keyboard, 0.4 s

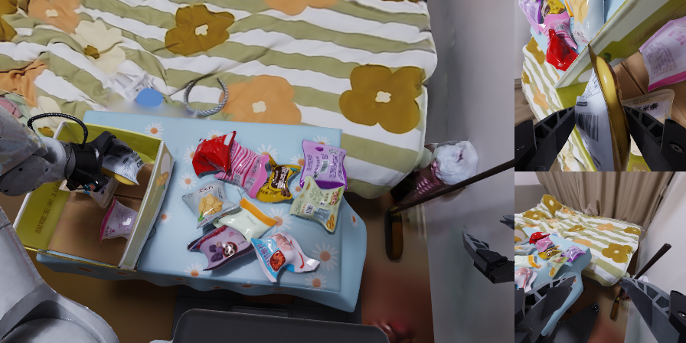R 427 655 131, -27 57 77, 94 0 33, 79. L -313 754 306, 33 88 33, -64 47 -61, 59. Camera 881, 0 94 35, 100 0 0

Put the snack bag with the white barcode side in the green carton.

L> d1 f28 x2
